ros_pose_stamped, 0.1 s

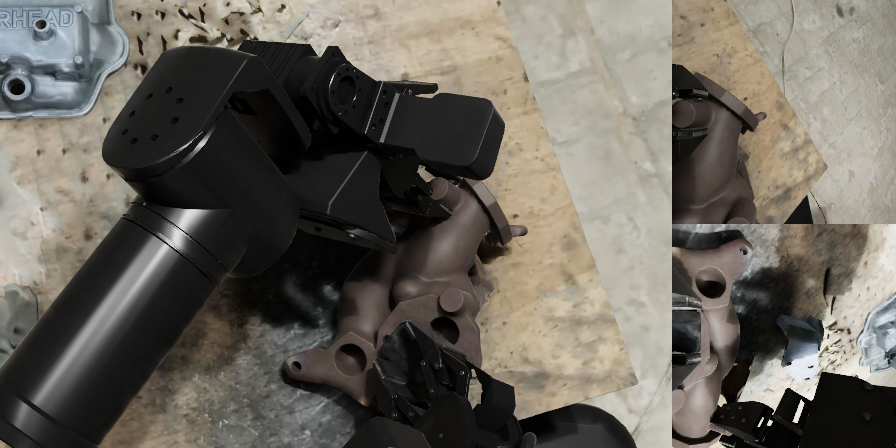R 208 27 91, 72 23 -65, 65 -55 53, 32. L 348 -6 91, -14 -66 -74, -93 34 -12, 23. Camera 151 180 851, 21 -13 -97, -3 -99 12
right_pose: {position: {x: 0.2081, y: 0.0269, z: 0.0913}, orientation: {x: 0.781, y: 0.464, z: 0.406, w: 0.096}}
right_gripper: {position: 0.0324}
left_pose: {position: {x: 0.3482, y: -0.0065, z: 0.0908}, orientation: {x: 0.519, y: -0.775, z: 0.251, w: 0.259}}
left_gripper: {position: 0.0226}

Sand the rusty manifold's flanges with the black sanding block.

right_pose: {position: {x: 0.2088, y: 0.0130, z: 0.0944}, orientation: {x: 0.782, y: 0.465, z: 0.403, w: 0.097}}
right_gripper: {position: 0.0000}
left_pose: {position: {x: 0.3481, y: -0.0065, z: 0.0908}, orientation: {x: 0.519, y: -0.775, z: 0.251, w: 0.259}}
left_gripper: {position: 0.0000}
